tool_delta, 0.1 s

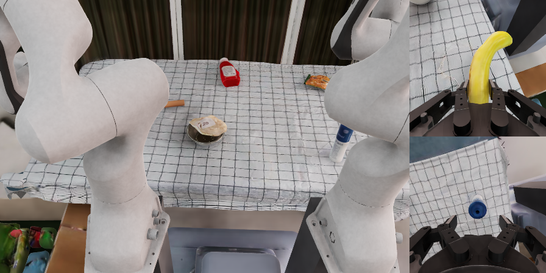R 445 668 813, 0 100 1, -31 1 -95, 80. L -399 832 823, 47 87 -16, -34 1 -94, 34. Camera 903, 0 70 71, 100 0 0

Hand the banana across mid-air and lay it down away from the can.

R500498502500500500501 L481507516497500501466
